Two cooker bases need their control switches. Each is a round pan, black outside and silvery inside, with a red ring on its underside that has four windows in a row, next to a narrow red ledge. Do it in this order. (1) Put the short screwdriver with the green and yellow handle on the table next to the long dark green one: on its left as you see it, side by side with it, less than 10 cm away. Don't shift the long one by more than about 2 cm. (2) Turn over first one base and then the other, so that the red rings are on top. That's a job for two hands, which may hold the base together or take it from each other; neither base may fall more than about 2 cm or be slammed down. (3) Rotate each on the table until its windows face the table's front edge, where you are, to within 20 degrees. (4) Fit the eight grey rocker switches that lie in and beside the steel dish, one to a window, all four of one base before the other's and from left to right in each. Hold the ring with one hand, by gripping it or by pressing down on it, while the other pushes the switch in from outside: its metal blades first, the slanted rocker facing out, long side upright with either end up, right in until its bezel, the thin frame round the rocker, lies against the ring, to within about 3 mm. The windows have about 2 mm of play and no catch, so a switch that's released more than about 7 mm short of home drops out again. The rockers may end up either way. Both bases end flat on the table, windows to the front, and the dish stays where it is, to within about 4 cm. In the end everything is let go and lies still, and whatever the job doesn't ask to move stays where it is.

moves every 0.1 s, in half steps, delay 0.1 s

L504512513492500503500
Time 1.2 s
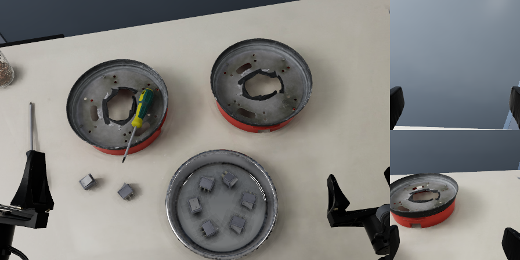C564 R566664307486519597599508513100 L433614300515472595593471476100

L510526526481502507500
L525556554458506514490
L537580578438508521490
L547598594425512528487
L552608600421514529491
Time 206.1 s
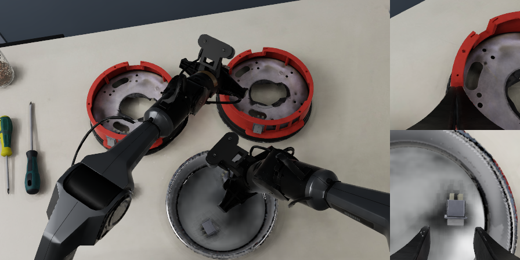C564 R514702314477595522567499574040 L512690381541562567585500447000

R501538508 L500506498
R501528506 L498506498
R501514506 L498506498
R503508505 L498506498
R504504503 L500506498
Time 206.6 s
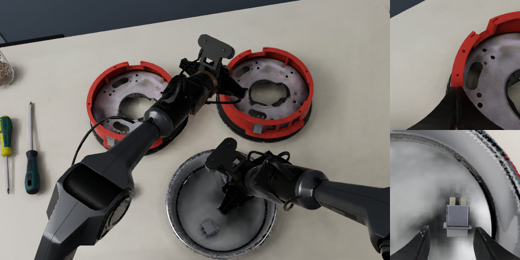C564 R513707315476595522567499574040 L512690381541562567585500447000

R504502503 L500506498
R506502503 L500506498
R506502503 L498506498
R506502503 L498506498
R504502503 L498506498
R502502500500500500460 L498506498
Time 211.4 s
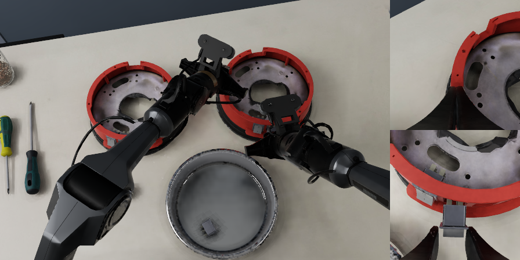C564 R536697338490589545598501519024 L512690381541562567585500447000

R506504501498502500490 L500506498
R508504503 L498506498
R508504503 L498506498
R508504503 L498506498
R505504505500504500490 L498506498
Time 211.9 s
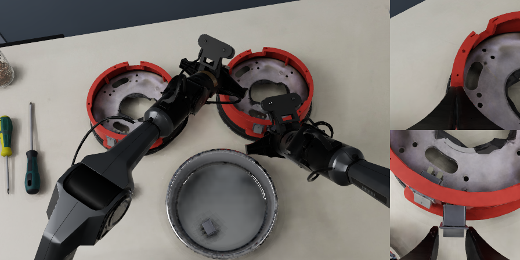C564 R537698339491589545598501519024 L512690381541562567585500447000

R505502505 L500506498
R500500500500500500490 L498504498
R500500500 L498504498
L498504498
L500504498
R504500503500502500490 L500506498
R507500505 L500508500
R501498508496508499490 L498508500
R497498510494514497490 L498508500
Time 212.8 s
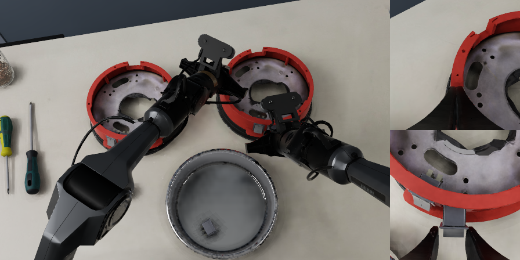C564 R537698340491589545598501518024 L512690381541562567585500447000

R497500510490518497490 L500508498
R497500508486522496490 L500508498
R497500504488518496490 L500508498
R500502502490514499490 L498508500
R500502498494510499490 L498508500
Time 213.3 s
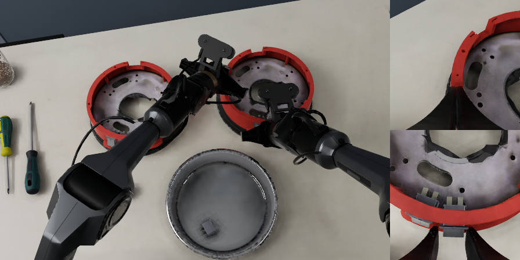C564 R536697343498591540600499507024 L512690381541562567585500447000

R498502498496506499490 L498508500
R499502496498504502514 L500508498
R499502496498502502507 L500508498
R497502495 L498508498
R497502495 L498508500
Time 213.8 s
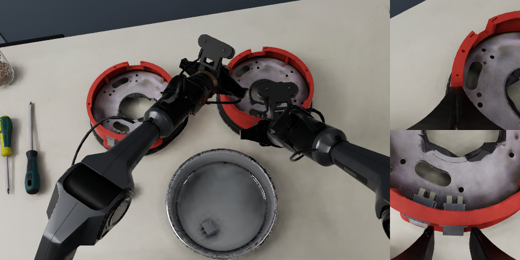C564 R536698343499592539600499505031 L512690382541562567585500447000

L498508500
L498508498
L500508498
R502498486500498498500 L500508498
R503496478 L498508498
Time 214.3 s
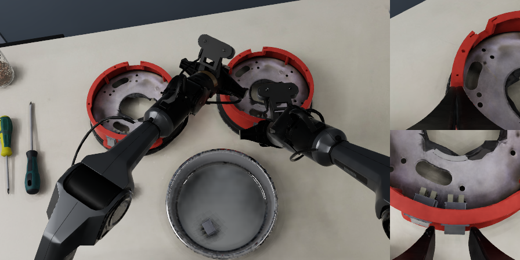C564 R536698342499592539600500504031 L512690382541562567585500447000

R504496470498496498500 L498508500
R505494477 L498508500
R506494485 L498508498
R506496489 L500508498
R503498490500498498469 L500508498
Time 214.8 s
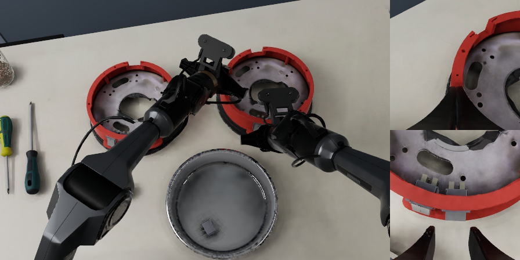C564 R536697339499592538600499505031 L512690382541562567585500447000

R503498490500498498469 L498506498
R503498492500498498485 L498508500
R505496493 L498508500
R505498495 L498508498
R505498497 L500508498
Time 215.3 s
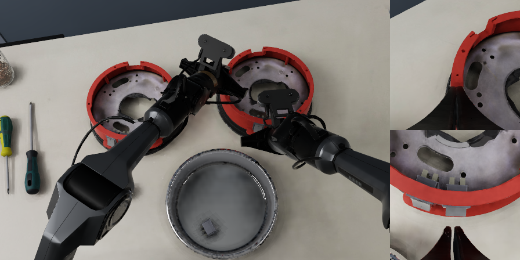C564 R536697338499592538600499506000 L512690382541562567585500447000

R501498506500500500500 L500508498
R500498512502502500500 L500508498
R499498518502504500500 L498508500
R497498518 L498508500
R497500518 L498508500
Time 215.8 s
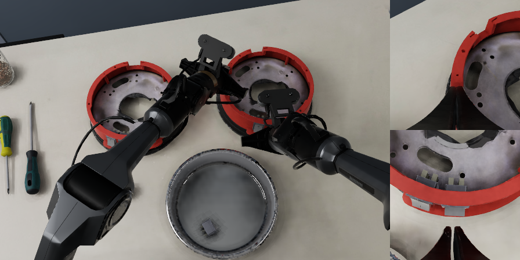C564 R536696339499592539600499506000 L512690382541562567585500447000

R499504518 L500508498
R502504514 L500508498
R503504510 L498508498
R503504508 L498508500
R501504508 L498508500
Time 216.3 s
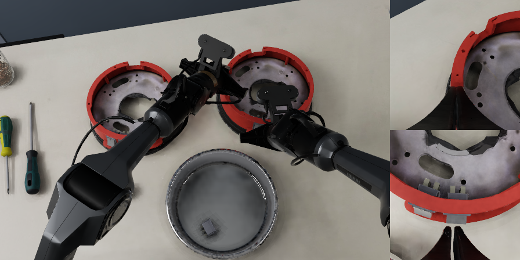C564 R536696340499592539600499505000 L512690382541562567585500447000

R501504508 L498508498
R503504508 L500508498
R503504505 L500508498
R502502502 L498508498
L498508500
L498508500
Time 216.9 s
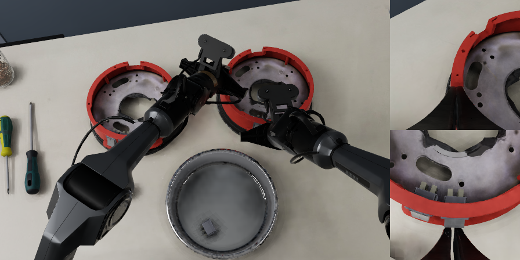C564 R536697341499592539600499504000 L512690382541562567585500447000

L498508498
R497496490 L500494500
R497492479 L500482500
R494472461505500507514 L495460493497504506500
R492450446510502514507 L490438486498508512500
R484418443520502527510 L469440461500520530514
R477396446529504539507 L452440443502532543509
R469378451534502547517 L438448428504544553510
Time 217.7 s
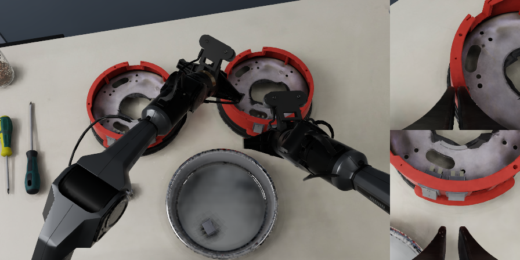C564 R535685333490587548600509503014 L508690374536573558579510439010

R464370454537502554513 L430452423508552558500
R464374458536500556518 L430442425510558556509
R467382461535498553513 L431434429513564552507
R472410468524498542508 L431434431511566548511
R479434475518498531500 L431438431510568546508
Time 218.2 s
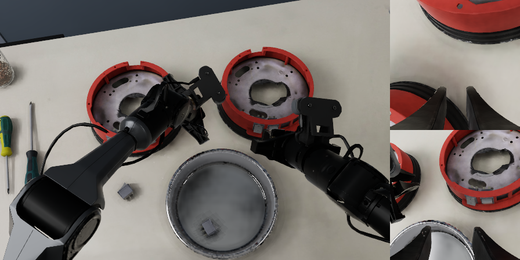C564 R530660326465565567591541509039 L491694352521590538537529412023

R486466484510498518500 L429444429508570544510
R489484490505498511500 L430448427506572543507
R493494495503496505500 L430450427502574539510
R493496495 L428454427501576536508
R493496495 L426456427497578534505
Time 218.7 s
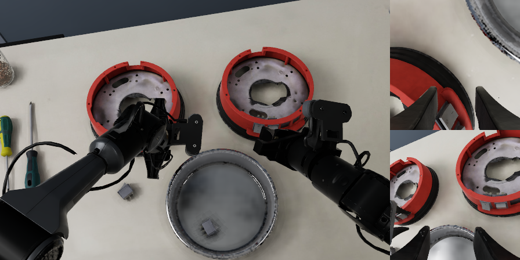C564 R529656325461560569588546509040 L473694330505598521479521405039

R493496493 L426460425495578532500
R495496495 L430466427494576527500
R496498497 L433472432493572523500
L452490455496556516500
L469504477501540508500
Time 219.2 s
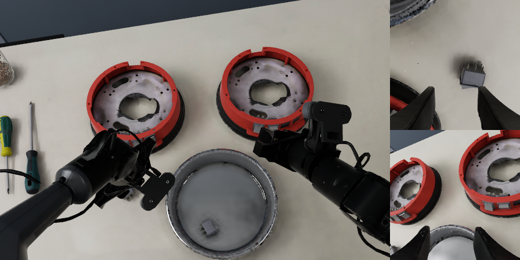C564 R528656324459559570587547511040 L456695309491599505432498427040

L489506505508522499500
L504500525515512494500
L515488537518506490500
L517480537518504490500
L515476535515502492500
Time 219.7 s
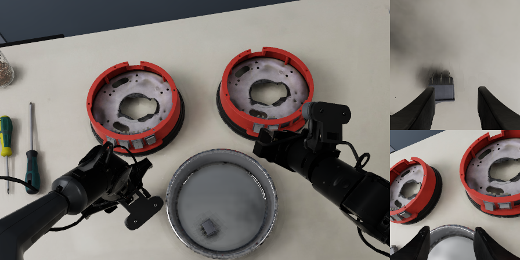C564 R528656324459559569587547512040 L453700306488599503426493433040

L513474534515502492500
L513474534515502492500
L515474535515502492500
L514474530515502494500
L511478524511502494500
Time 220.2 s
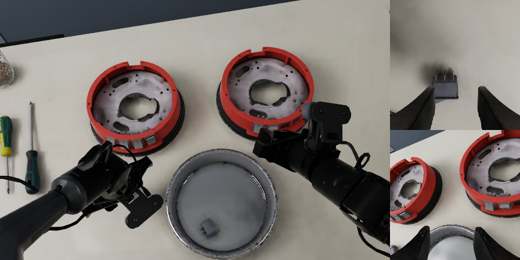C564 R528656324459559569587547512040 L454699308490599506426496433040

L508484515507500497500
L505490507
L502496500
hold
hold
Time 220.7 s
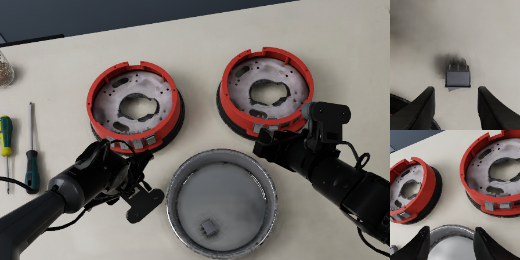C564 R528656324459559569587547512040 L455697310491599509425500434040

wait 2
L500510498
L505518497500502500500
L503534496
L503550494
L501560494
L501560494
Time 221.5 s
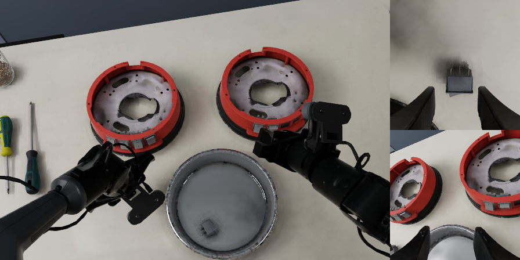C564 R528656324459559569587547512040 L455702310492599510425501434040

L501550494
L501540494
L501528494
L499520494
L499514492
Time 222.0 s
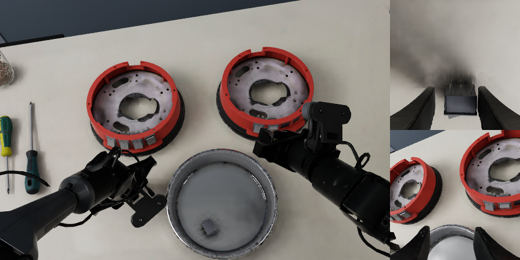C564 R528656324459559569587547512040 L455707311492599511425501434040

L499514492
L499514492
L499514492
L499512492498500502460
L499506496498500500460
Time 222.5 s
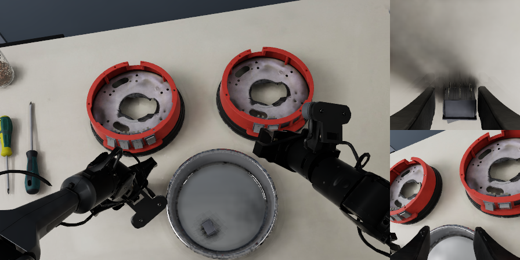C564 R528656324459559569587547512040 L455709310491599509425500434026

L500502498500500500475
L500502498500500500475
L500502498500500500476
hold
R497504506 L500488498
R494510513500502500500 L500476498
R489518523 L512452504501486492490
R484528530 L523430511502474484490
R486528528 L549424523502454472490
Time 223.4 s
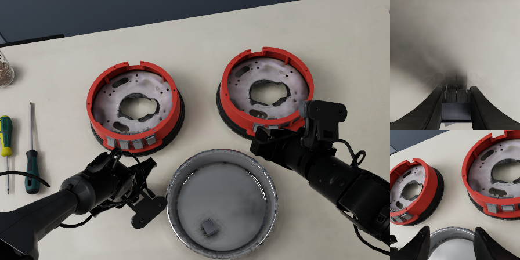C564 R526657326458558570587548512040 L456705310493599510428502431025

R490524525 L566426532502438460490
R498516516 L578432535497426453490
R501512510 L584434536493422449490
R503510507 L586434537489420448490
R503508507 L584436536485422447490
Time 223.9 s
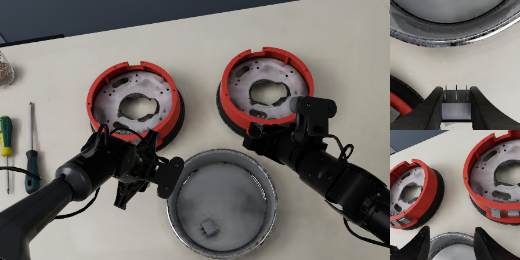C564 R524659329458558570587548512040 L472693317518598511470516406025

R503508505 L584438536477424448490
R503508505 L584440536473426448490
R503506505 L586438537470428445490
R504504503 L586438535466430445490
L588436537462434444490
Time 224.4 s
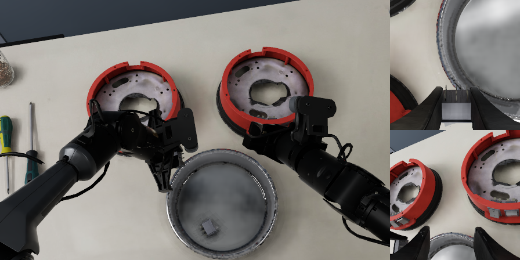C564 R525660329459559570587547511040 L490684324545589512525500403025

L588432537460436444490
L588432537456440443490
L588430537452444443490
L590428537448448442490
L590426537446452442490
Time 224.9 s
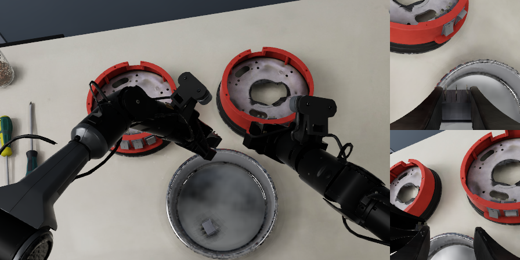C564 R525660329459559570587547511040 L508674332569572512556458428025

L588424533443458443490
L587424529445462444490
L570434520456474455490
L553444514469482465490
L532456505483492477490
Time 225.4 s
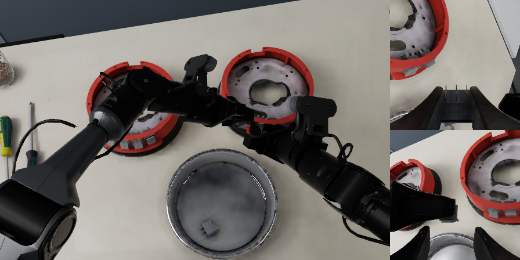C564 R525660329459559570587547511040 L522666339585552513553422466025

L518466499494500487490
L510470497499502492490
L508472497501502494490
L508472497501504494490
L508472497503504494490
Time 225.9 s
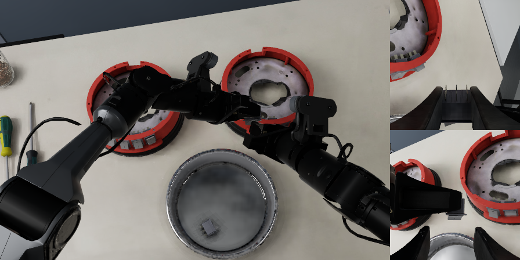C564 R525660329459559570587547511040 L524665339586549513551419470025

L507476497503504494490
L503486496
L502490498
L500492500
L500494500
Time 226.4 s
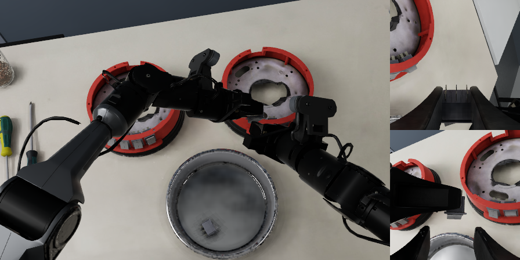C564 R525660329459559570587547511040 L525663339587547511549418469025

L500496500
L498496500
hold
hold
R495506505498500502500
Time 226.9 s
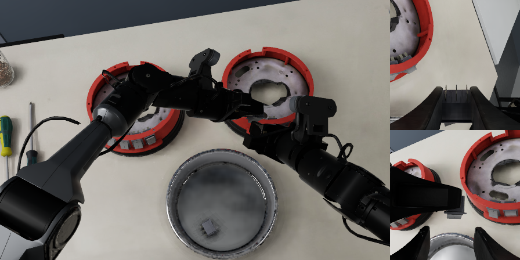C564 R525660329459559570587547511040 L525662339587547512548418468025

R492512511
R490516515498498502500
R490516515
R490514515498498500500
R492512513
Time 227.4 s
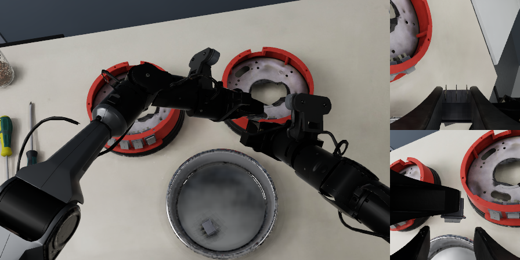C564 R523663332459560569587547512040 L525662339587547512548418468025

R493510509
R492506511498500502500
R492504513
R492504513
R492498511
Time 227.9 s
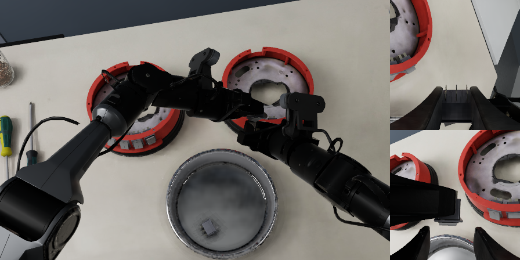C564 R522667333459562567588547511040 L525662339587547512548418468025

R493492507
R495490507
R497490506
R497490506
R497492506
R497492504
R498496502
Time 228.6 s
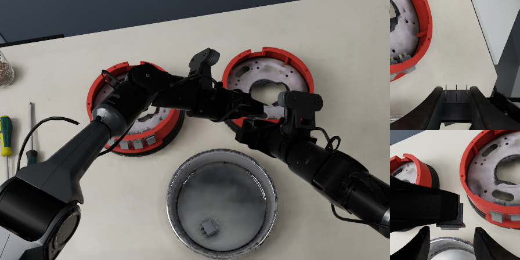C564 R522666334458561567587547511040 L525662339587547512548418468025

hold
hold
R500500500500498500460
R500500500500498500460
R500500500500500500475
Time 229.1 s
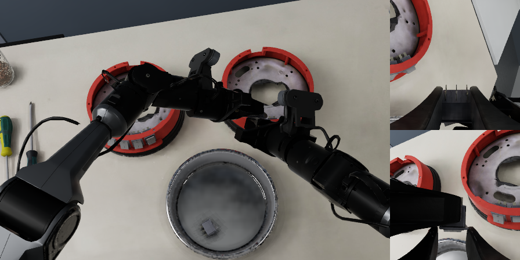C564 R521666334458561567587548511024 L525662339587547512548418468025

R502502500498500500477
R502502500498500500477
R502502500500500500477
hold
hold
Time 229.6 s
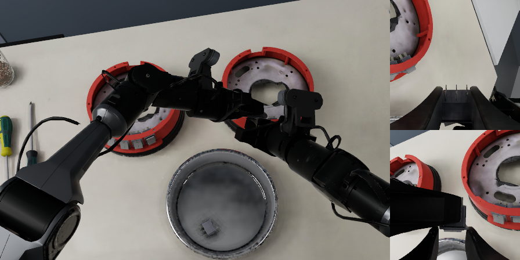C564 R521666334458561567587548512024 L525662339587547512548418468025

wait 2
L502500500500500500515
L502500500500500500515
L488494502500500500512
L473490504
R507514497499494490490 L461494521508494511500
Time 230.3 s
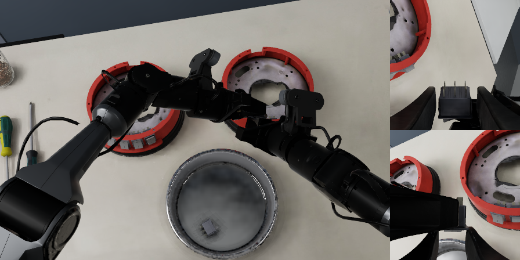C564 R522666334458561567587548511024 L524661338588547511547418467039

R517526494499490482490 L448502541517490523500
R544556490495478463490 L457528575530484541486
R565584485492470446490 L469548603543478555486
R582608479485460437490 L478562628554474560483
R588616476479454434490 L485580635558474561489
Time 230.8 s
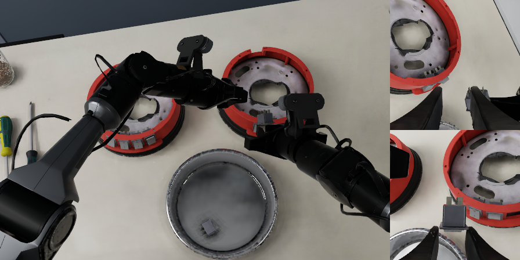C564 R531677333466572560594525524024 L516665351571564529569443455021

R583610482476452444490 L486588639562476557487
R577600485474456454490 L483586645567480554491
R554572504480466469490 L486576625560486543489
R532548519484478482490 L489568605552490532494
R512520526491488493490 L497558566534494517500
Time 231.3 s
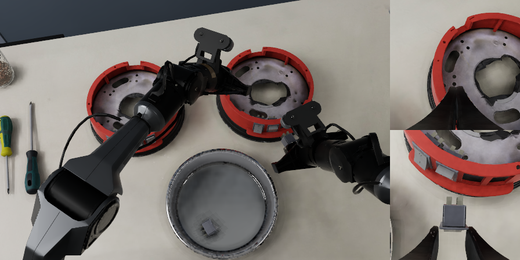C564 R546697332477589540588501547024 L512684375541568561586493450000

R502504527 L503548537521498505500
R498498514 L508534517512500500500
R495498505 L511526510508500497500
R496498499 L509518505505500497500
R496498499 L510512503
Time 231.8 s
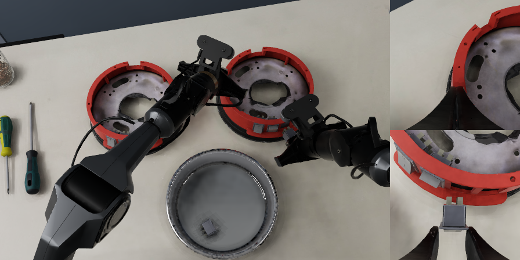C564 R547698336478590538587501549024 L511690379537565566587500451000

R496498499 L510510503
R496498499 L510508503
R496498499 L510508503
L510508503
L508508503
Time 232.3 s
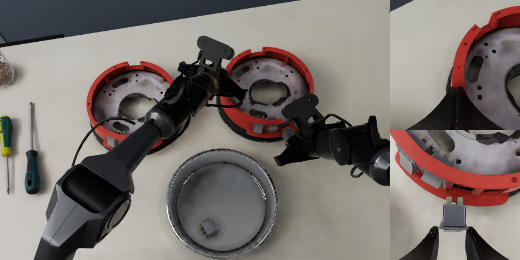C564 R547697336477590538587502549024 L512690380538564567587500451000

L504508501
L502508498
L500508498
L498506498
L498506498
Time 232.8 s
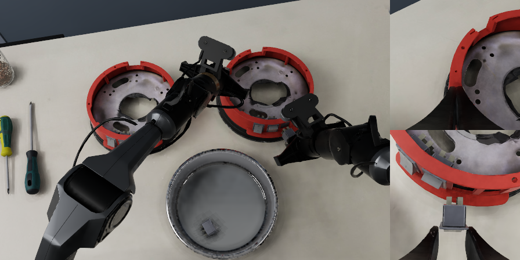C564 R546697336477590537587502549024 L512690380539563567587499450000

L498506498
L498506498
L498506498
L498506498
L498506498
L498504498
L498504498
L498504498
L498504498
L498504498
L500504500
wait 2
R503502505500502500490
R505502507
R505502511
R504500513502504500490
R502500512
R502500514
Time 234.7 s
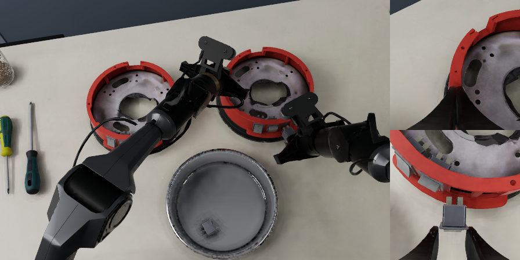C564 R547698337477590537588502548024 L512690380539563568587500450000

R500498516
R500498516
R496498512502500500490
R491498509502498498490
R491498507
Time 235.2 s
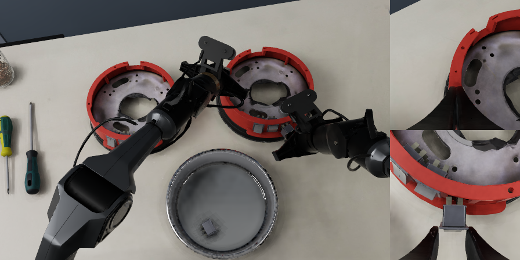C564 R546698338477590537588503548024 L512690380539563567587500450000

R497496510
R502496512
R504496515504502501490
R506496515
R506496517504504501490
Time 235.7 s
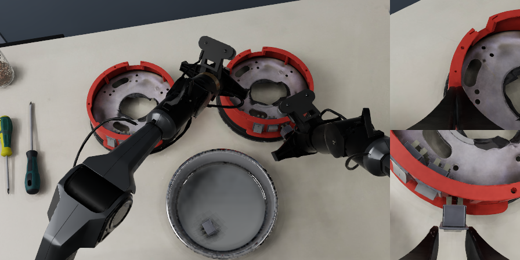C564 R546699338478591536588502548024 L512690380539563567587500450000

R506496517
R499496518
R500500500500500500490
R500500500
hold
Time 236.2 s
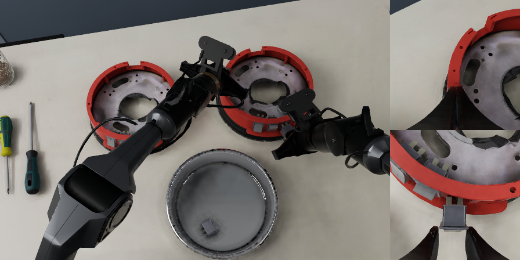C564 R546699339478591536588502548024 L512690380539563567587500450000

hold
R504500499
R507500495
R510500489
R510498485502498500490
R511496481504498501490
R509494483506496503490
R505488491508496503490
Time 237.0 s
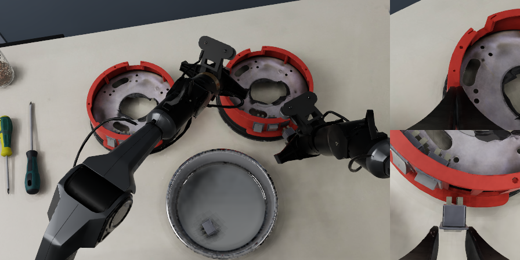C564 R547699336477591535587502550024 L512690380539563567587500450000

R505488497508496503490
R504492501506498501490
R504494501
R504494501
R504496501
